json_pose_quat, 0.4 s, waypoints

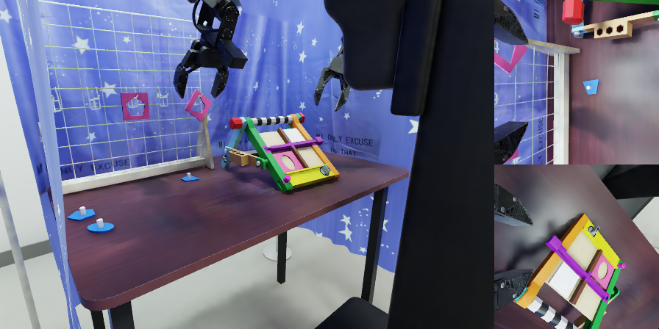R 263 -198 216, 0 42 -91, 71 64 30, 60. L 387 215 246, 52 3 -85, -2 100 2, 98. Camera -332 594 281, 76 -59 -27, -61 -79 -1
{"right": {"position": [0.263, -0.198, 0.216], "rotation": [0.082, -0.375, -0.901, -0.202], "gripper": 0.060}, "left": {"position": [0.387, 0.215, 0.246], "rotation": [0.272, -0.006, 0.962, 0.011], "gripper": 0.098}}

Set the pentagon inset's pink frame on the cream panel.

{"right": {"gripper": 0.061}, "left": {"position": [0.491, 0.344, 0.258], "rotation": [0.378, -0.041, 0.925, 0.019]}}
